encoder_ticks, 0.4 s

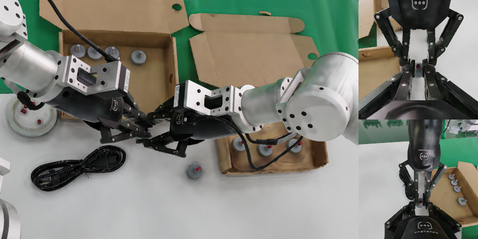R joints 53 23 -154 80 60 -55 52, 356 42 82, 10 49 -87, 98 -19 1, 31. L joints -60 -24 134 -36 -93 80 22, 358 52 108, -14 -69 -71, -98 19 1, 14. Camera 141 210 865, 28 -28 -92, -11 -96 26
2647,2314,296,2959,2728,1422,2636,31,1369,1772,3568,1643,988,2958,2298,14

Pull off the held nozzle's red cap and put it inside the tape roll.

2646,2314,297,2959,2726,1421,2636,0,1373,1773,3569,1638,989,2952,2297,0
